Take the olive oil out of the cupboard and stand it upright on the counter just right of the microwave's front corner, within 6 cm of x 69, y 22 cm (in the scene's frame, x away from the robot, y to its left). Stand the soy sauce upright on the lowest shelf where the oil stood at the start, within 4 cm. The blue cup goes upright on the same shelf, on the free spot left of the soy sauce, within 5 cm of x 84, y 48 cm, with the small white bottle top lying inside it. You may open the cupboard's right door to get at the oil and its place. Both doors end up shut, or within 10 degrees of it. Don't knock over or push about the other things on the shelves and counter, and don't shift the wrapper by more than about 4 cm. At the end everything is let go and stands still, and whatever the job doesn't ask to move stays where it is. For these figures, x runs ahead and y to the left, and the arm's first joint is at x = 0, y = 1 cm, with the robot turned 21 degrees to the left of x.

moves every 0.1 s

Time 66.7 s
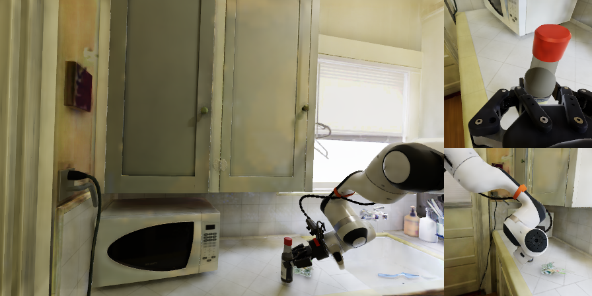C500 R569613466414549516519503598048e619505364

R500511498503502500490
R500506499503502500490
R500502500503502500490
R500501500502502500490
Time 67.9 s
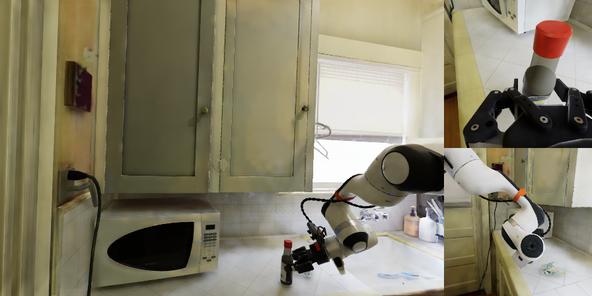C500 R569616466414548519521500598065e619505364

hold
hold
hold
hold
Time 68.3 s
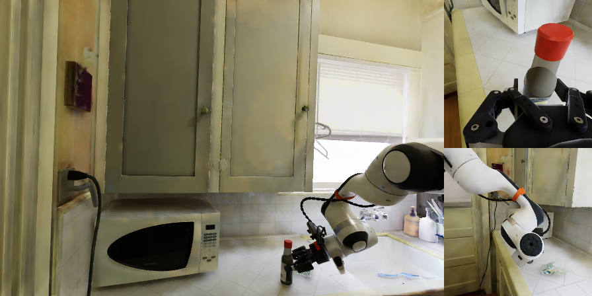C500 R569615465414548519522500598065e619504364

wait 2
R509496498
R518490496
R526485494
R531481491
R532471489502498500490
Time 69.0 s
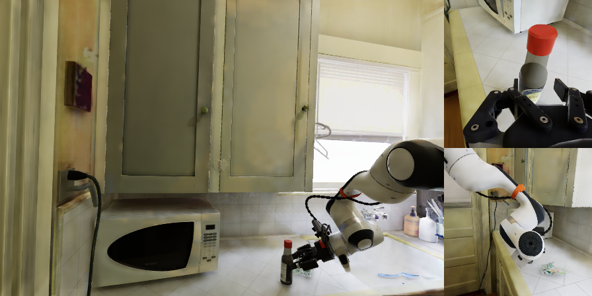C500 R575612466415549522524498597063e620502361

R531463487504497499490
R527448489508498498493
R524437491512498497500
R520423493516499495500
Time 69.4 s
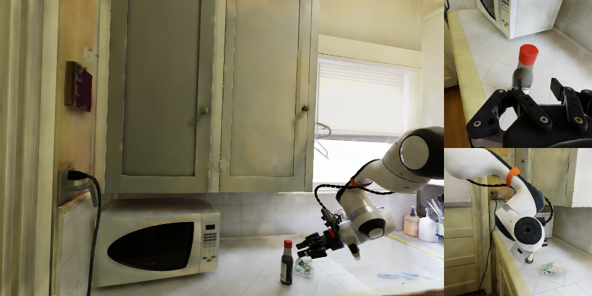C500 R583598467417548528525489596055e622495354

R518415495520500493500
R518410497522502491500
R517409499524503490500
R515409500524504490500
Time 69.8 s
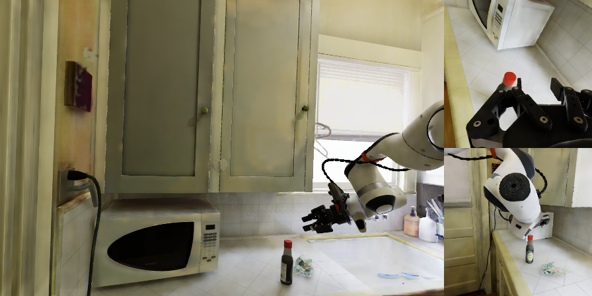C500 R588571469421546541525465590055e622485339

R513410501525504490500
R511411502525504490500
R511412503525504490500
R510412505525505490500
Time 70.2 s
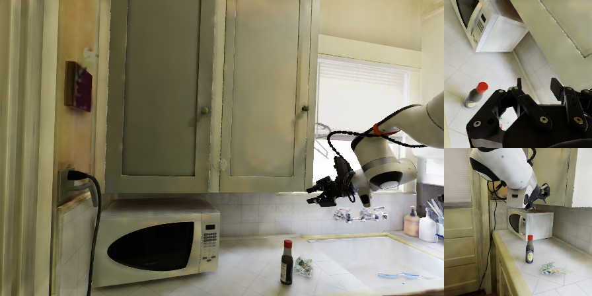C500 R591543471428541556525440576055e621479323

R510411506525505489500
R509411506525506489500
R507409508525506488500
R506407510525506488500
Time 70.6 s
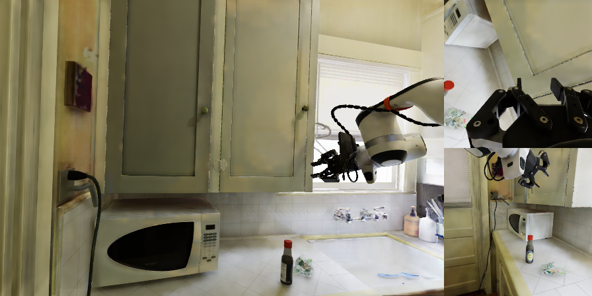C500 R595516472437532571522420556055e621477312

R505406512525507488500
R505406513524507487500
R504406514524508487500
R504405515524508487500
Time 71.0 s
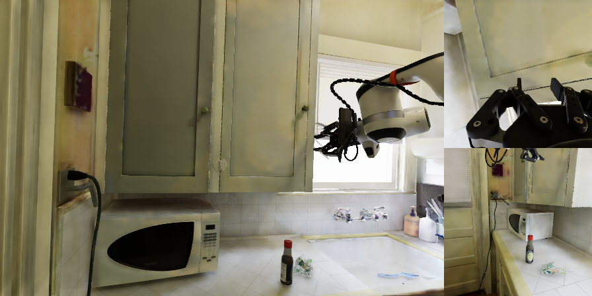C500 R597488473447520582515407532055e621476306

R504405516524508487500
R504410517523507487500
R504415517522507488500
R503432517517506490500
